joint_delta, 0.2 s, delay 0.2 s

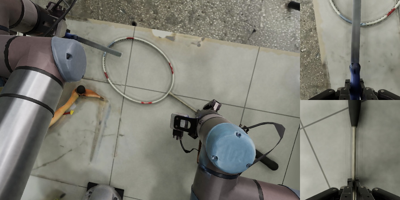R joints 89 -83 134 -141 -90 -66, 400 -74 19, 1 1 -100, -91 41 0, 7. L joints 96 -65 101 -126 -90 -74, 577 399 53, -1 0 -100, -99 15 1, 19. Camera 500 55 642, -13 6 -99, 18 -98 -9

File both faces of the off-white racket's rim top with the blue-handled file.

R500500500500500500493 L531529475497501532482
